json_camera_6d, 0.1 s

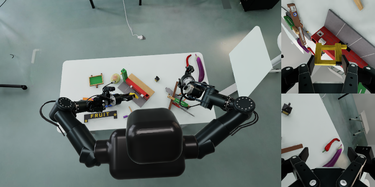R 285 -135 1086, 4 -45 89, 41 -80 -43, 87. L -68 14 1149, 69 -19 69, -72 -10 69, 59. Camera 1214, -1 -31 -95
{"right": {"position": [0.285, -0.135, 1.086], "rotation": [-0.911, -0.384, -0.151, 0.410, -0.804, -0.431], "gripper": 0.087}, "left": {"position": [-0.068, 0.014, 1.149], "rotation": [0.061, 0.977, 0.203, -0.717, -0.099, 0.690], "gripper": 0.059}}

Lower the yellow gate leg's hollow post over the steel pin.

{"right": {"position": [0.285, -0.135, 1.086], "rotation": [-0.911, -0.383, -0.151, 0.409, -0.804, -0.432], "gripper": 0.087}, "left": {"position": [-0.064, 0.010, 1.152], "rotation": [-0.078, 0.951, 0.299, -0.722, -0.261, 0.641], "gripper": 0.019}}
